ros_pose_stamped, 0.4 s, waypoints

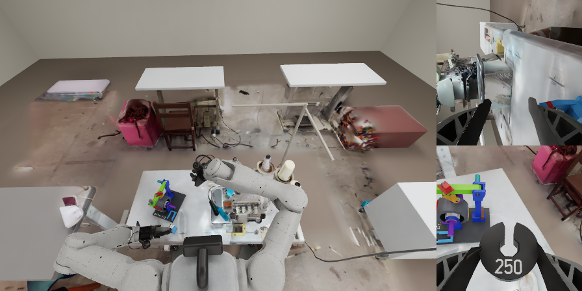R 477 61 362, 44 51 -74, 85 -50 16, 54. L 265 234 103, 15 -93 -33, -6 32 -95, 44. Camera -71 -56 1216, 66 -2 -75, -5 -100 -2
right_pose: {position: {x: 0.4772, y: 0.0610, z: 0.3619}, orientation: {x: -0.794, y: -0.489, z: -0.345, w: 0.109}}
right_gripper: {position: 0.0538}
left_pose: {position: {x: 0.2648, y: 0.2335, z: 0.1033}, orientation: {x: -0.069, y: 0.811, z: -0.579, w: 0.041}}
left_gripper: {position: 0.0444}

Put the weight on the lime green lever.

right_pose: {position: {x: 0.4454, y: 0.1789, z: 0.3579}, orientation: {x: -0.786, y: -0.487, z: -0.360, w: 0.125}}
right_gripper: {position: 0.0415}
left_pose: {position: {x: 0.2584, y: 0.2394, z: 0.0826}, orientation: {x: -0.376, y: 0.682, z: -0.627, w: -0.003}}
left_gripper: {position: 0.0438}
